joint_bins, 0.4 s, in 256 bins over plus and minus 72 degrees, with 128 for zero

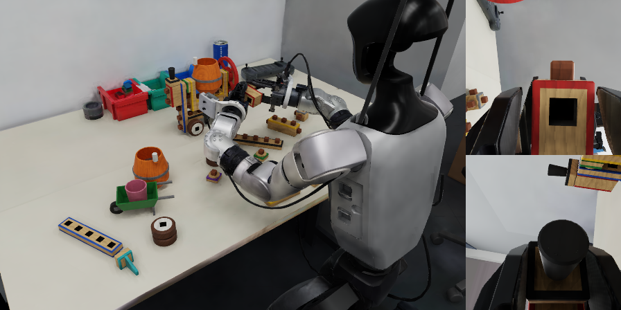R joints -46 3 -31 13 87 58 -13, 421 -25 186, 74 65 14, 17 1 -98, 31. L joints -51 4 25 23 -93 61 12, 413 6 184, 64 -76 10, -17 -1 99, 46. Camera -325 574 625, 67 -49 -57, -59 -81 0

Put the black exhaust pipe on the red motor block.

128 128 128 128 128 128 128 0 128 128 128 128 128 128 128 140
